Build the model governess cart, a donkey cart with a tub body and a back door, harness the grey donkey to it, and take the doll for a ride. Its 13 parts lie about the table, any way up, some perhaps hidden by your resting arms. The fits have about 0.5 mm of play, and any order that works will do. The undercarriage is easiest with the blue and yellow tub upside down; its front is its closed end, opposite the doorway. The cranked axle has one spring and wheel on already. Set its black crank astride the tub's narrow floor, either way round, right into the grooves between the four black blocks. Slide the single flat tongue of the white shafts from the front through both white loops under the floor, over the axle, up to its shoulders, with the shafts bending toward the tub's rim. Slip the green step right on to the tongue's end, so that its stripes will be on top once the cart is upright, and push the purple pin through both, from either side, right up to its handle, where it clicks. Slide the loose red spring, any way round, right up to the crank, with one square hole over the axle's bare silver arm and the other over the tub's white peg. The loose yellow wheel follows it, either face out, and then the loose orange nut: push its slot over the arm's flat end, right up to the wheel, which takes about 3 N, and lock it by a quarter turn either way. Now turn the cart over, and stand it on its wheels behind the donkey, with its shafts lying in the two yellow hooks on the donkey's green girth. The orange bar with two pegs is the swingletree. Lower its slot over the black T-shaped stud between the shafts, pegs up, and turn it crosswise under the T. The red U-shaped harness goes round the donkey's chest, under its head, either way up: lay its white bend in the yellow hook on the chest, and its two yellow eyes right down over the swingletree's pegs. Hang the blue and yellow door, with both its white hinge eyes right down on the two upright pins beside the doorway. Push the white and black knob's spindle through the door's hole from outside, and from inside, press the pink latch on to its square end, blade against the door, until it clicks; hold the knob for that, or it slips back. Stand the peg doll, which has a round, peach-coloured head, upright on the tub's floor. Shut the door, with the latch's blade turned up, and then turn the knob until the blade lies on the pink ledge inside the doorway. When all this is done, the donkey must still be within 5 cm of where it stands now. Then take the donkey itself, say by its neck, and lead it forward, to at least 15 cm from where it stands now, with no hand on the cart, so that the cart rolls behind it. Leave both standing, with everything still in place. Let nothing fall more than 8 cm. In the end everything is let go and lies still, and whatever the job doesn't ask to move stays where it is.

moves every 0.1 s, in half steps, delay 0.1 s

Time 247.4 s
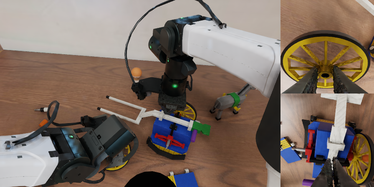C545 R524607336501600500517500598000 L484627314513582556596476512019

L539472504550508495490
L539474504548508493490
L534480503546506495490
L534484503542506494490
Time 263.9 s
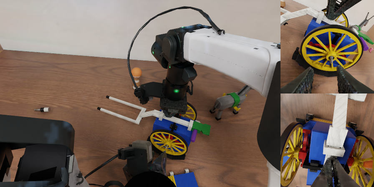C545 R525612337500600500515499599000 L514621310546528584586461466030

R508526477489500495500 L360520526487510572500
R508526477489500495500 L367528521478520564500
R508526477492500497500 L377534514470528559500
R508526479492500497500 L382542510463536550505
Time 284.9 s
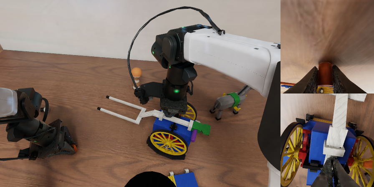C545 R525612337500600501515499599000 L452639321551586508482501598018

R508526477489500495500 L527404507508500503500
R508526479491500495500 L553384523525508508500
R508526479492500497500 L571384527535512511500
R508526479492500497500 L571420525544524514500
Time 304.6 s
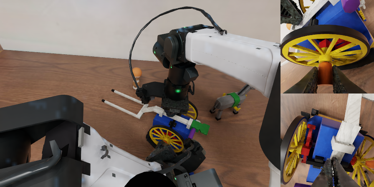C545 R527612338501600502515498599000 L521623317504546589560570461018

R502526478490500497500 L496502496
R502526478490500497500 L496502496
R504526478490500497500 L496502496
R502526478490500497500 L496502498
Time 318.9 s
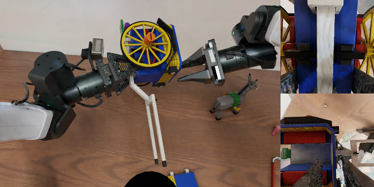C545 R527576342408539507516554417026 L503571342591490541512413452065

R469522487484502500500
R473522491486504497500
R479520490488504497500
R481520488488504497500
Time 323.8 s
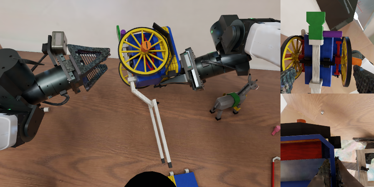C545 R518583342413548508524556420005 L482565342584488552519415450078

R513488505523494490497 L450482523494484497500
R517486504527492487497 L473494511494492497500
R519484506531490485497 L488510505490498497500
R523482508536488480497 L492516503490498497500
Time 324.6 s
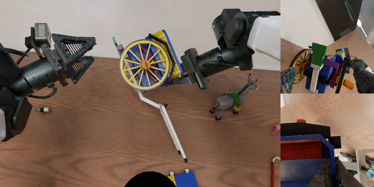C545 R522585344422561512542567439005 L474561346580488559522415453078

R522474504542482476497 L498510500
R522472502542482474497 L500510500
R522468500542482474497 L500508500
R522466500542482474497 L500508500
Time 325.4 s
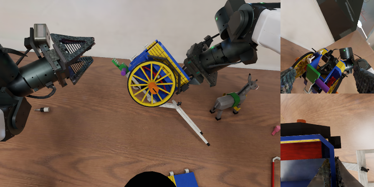C545 R528587348435574520567567468005 L474562346580489560522414454078

R520464500537480470497 L500508500
R520464502537480470497 L500508500
R522464502537480468497 L500508500
R524464502535480468497 L500506500
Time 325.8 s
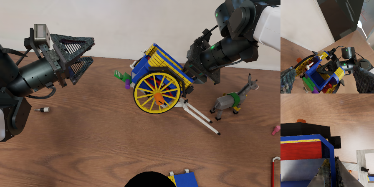C545 R531587349445580525579559486005 L474562346580489560522414455078

R524464502533480469497
R524464502529482469497
R524466500529482467497
R522466502527482469497
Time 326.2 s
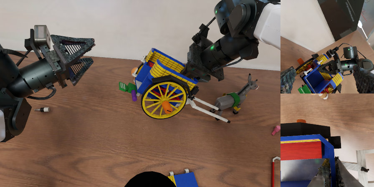C545 R534587350452583528587550500005 L474562346580489560522414455078

R524468502527484469497
R526470501525486471497
R526472501525486471497
R524472502525488473497
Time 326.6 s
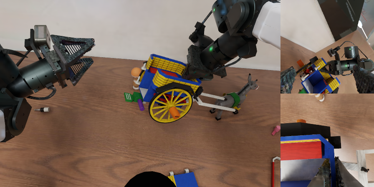C545 R536587351462587531592536514005 L474563346580489560522414455078

R524474500523488474497
R526482495521490474497
R525490493518490474497
R532502495519490472497
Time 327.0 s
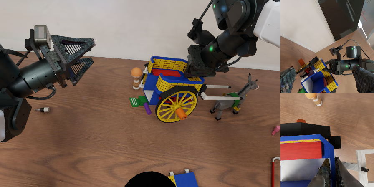C545 R538586353468587536594525525005 L474563346580489560522413455078

R536512494519488468497
R542522494517490468497
R546528493515492468497
R544536494512496475497
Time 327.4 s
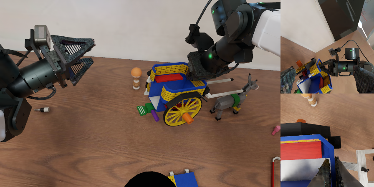C545 R541590355474587541593512534005 L474563346580489560522413455078

R542542494510498481497
R537540492507502485497
R537534490503504488497
R535526490503506490497
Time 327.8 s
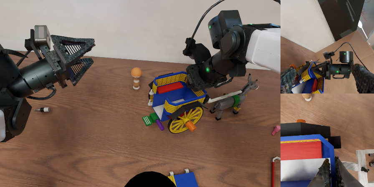C545 R543598356477587543592506539005 L474563346580489560522413455078

R531514493503508492497
R529514491503508492497
R529514493503508494497
R529516493501508494497
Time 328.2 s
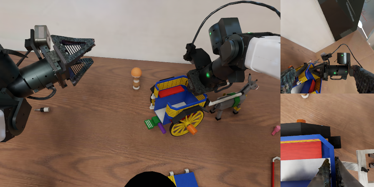C545 R544602356477587543592504540005 L474563346580489560522413455078

R529516491499508494497
R527516491501508494497
R525518491499508494497
R525518489499508494497
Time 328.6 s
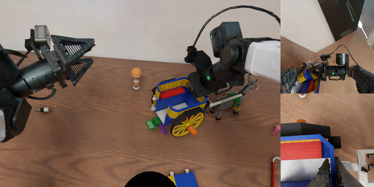C545 R545604356478587545592503539005 L474563346580489560522413455078

R523512492499508494497
R521510490499508494497
R521508490497508494497
R521508490497506494497
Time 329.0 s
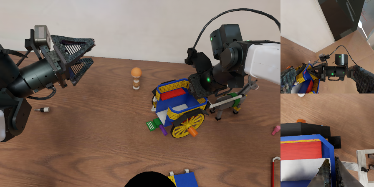C545 R546605356478587545592503539005 L474563346580489560522413455078

R521506490499508494497
R521506490499508494497
R519504492499506494497
R516496496502506496497
R510490499
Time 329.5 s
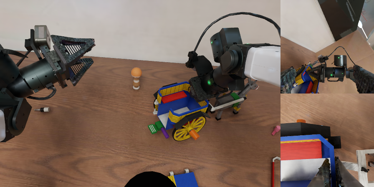C545 R548607355480588543593502538005 L474563346580489560522413455078

R504490500
R500490500
R500494500
hold
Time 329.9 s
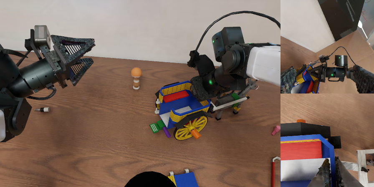C545 R549607355482588545593501537005 L474563346580489560522413455078

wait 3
R496496498502498500497
R494494497504498502497
R494498499
R494504501
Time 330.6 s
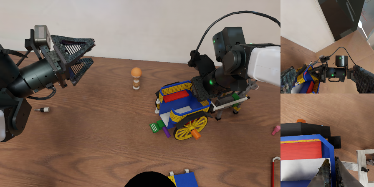C545 R549606355482587546593501536005 L474563346580489560522413455078

R494512501
R494518499
R494522499
R494526499
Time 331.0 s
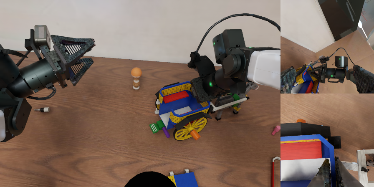C545 R549607355481586547593500536005 L474563346580489560522413455078

R494528499
R494530499
R494530499
R494532499
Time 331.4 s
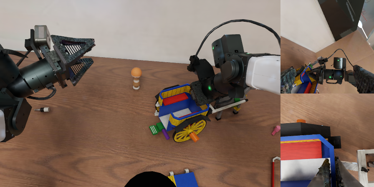C545 R549610355481586548593500536005 L474563346580489560522413455078

R494528499
R494528499494498501497
R494528501494498501497
R492532501494498501497
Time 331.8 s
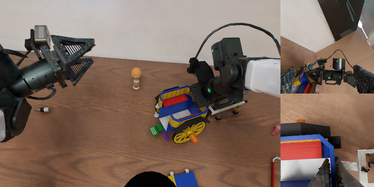C545 R549611354481585548593500536005 L474563346580489560522413455078

R494534499494498501497
R494536499492498501497
R494536499492498501497
R494534499492498501497
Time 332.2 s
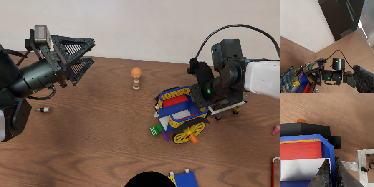C545 R549612355481585549593500536005 L474563346580489560522413455078

R494534499492498501497
R494534499492498501497
R492532499492498501497
R494532499492498501497
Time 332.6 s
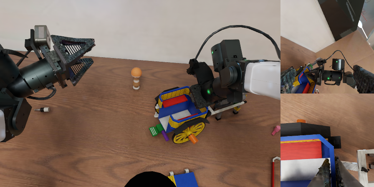C545 R549612355481585549593500536005 L474563346580489560522413455078

R494532499492498501497
R494526499492498501497
R494514499
R496504500
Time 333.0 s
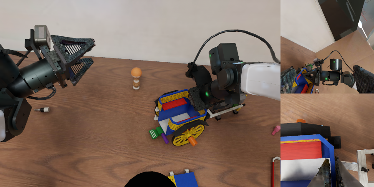C545 R549616354481586547593501536005 L474563346580489560522413455078

hold
hold
hold
hold
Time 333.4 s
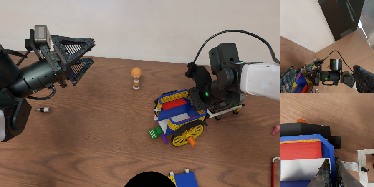C545 R548616354481586546593501536005 L474563346580489560522413455078

hold
hold
R500500502500500498516
R502500500500500498516
R502500500500500498511
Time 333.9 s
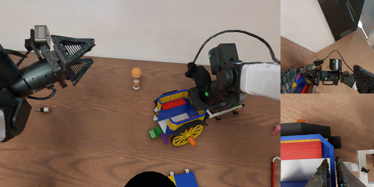C545 R548616355480586546593502536013 L474563346580489560522413455078

hold
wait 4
R505488493
R509476487
R516444474
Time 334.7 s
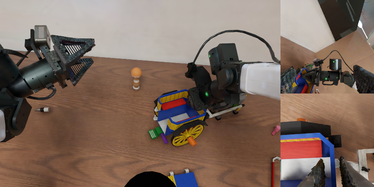C545 R548616354480587545593502536019 L474563346580489560522413455078

R520410464506500499500
R495388448512500499513
R468388439514500501513
R442420425497520506509
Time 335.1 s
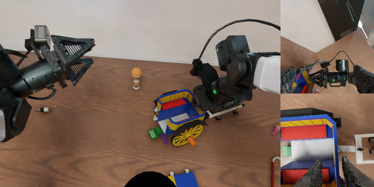C545 R548606345481589542593503537029 L474563346580489560522413455078

R430450419479540512500
R441472432470558517500
R454480444468570519500
R457482448466580518500
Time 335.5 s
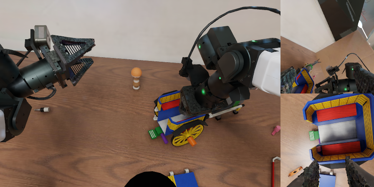C545 R536599331481593531596512524034 L474563346580489560522413455078

R452490444461586516500
R448500445463592508500
R450506443464596500500
R452510446469594491500
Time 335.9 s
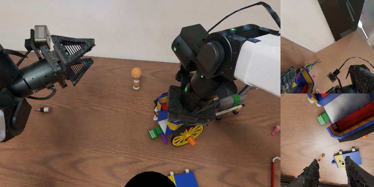C545 R526598319485598515597518485034 L474563346580489560522413455078

R457516452475590488500
R459534454480582486500
R459550452484574485500
R463580451489558487500
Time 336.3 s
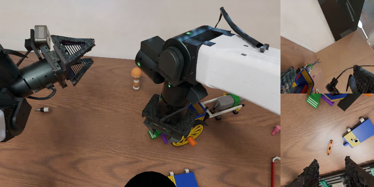C545 R516601310493600503585508448034 L474563346580489560522413455078

R469608449491544489500
R478634446493530489500
R484642443493520489500
R502598460495514488500
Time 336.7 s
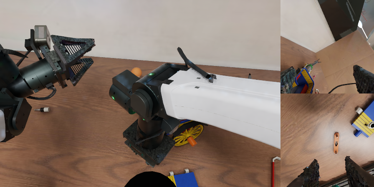C545 R507617303494600501575505434034 L474563346580489560522413455078

R518552474497512488500
R519520490499510492500
R518514494501506494500
R518514494501504494500
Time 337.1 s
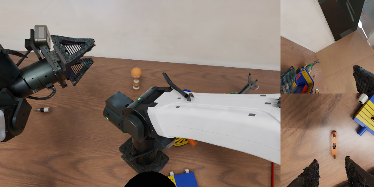C545 R505624299496600499572502431034 L474563346580489560522413455078

R518514494501502494500
R516510496501502494500
R508504499
R504500500
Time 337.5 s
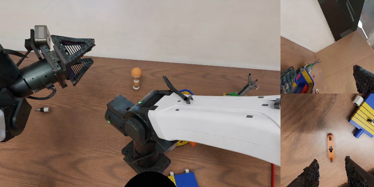C545 R507626298499600499571500430034 L474563346580489560522413455078

hold
hold
hold
hold
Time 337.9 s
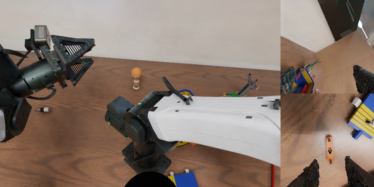C545 R508627298500600499571500430034 L474563346580489560522413455078

R500520502
R500540504
R506536501
R508540497494500497500
R506544499494500497500
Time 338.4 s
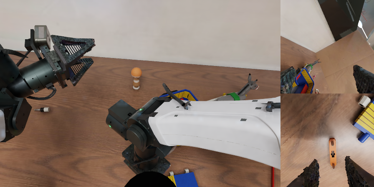C545 R507630299497600501571503430034 L474563346580489560522413455078

R506542497494500497500
R507540493494498497500
R506534495494498499500
R506532495494498499500
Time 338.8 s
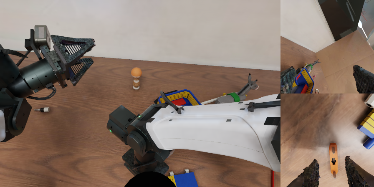C545 R507635299497600501571503430034 L474563346580489560522413455078

R506530495494498497500
R506530495494498497500
R504530496494498497500
R505524493494498497500
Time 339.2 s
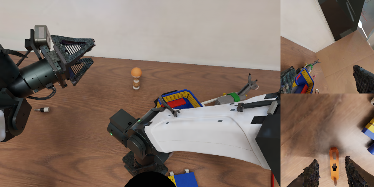C545 R507638299497600501571503430034 L474563346580489560522413455078

R505520493494498499500
R504518496
R504516496
R504514496494498499500
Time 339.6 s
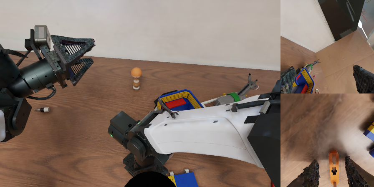C545 R507640299497600501571503430034 L474563346580489560522413455078

R504514496494498497500
R504514496494498497500
R504510496496500498466
R500502498498500500466
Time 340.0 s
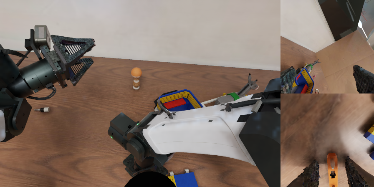C545 R508641298499600499572500430023 L474563346580489560522413455078

R498504500498500502489
R498504500498500502489
R498504500498500502489
hold
hold
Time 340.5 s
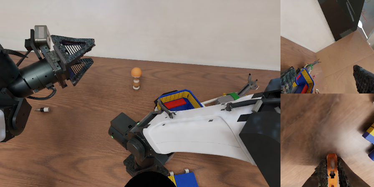C545 R508641298499600499572500430012 L474563346580489560522413455078

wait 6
R500486500
R498468500
R498430500
R491392507
R478352520509500511490
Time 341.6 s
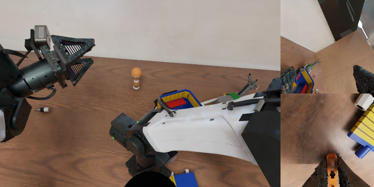C545 R510640296503600495572494431012 L474563346580489560522413455078

R474332525514500515490
R482334524513502513490
R490342525511502513490
R512368541511506511490
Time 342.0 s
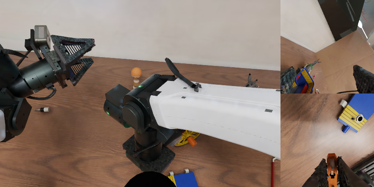C545 R509618297503600495572494430012 L474563346580489560522413455078

R531388553511508511490
R559420570511512509490
R575442583513512507490
R590458592513514505490
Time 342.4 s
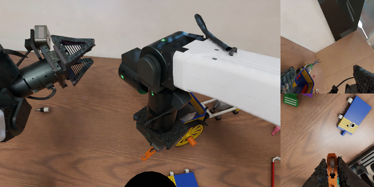C545 R516602307500600496565497424012 L474563346580489560522413455078

R596466597512512503490
R600474598510512501490
R602482598508512499490
R602484598508512497490
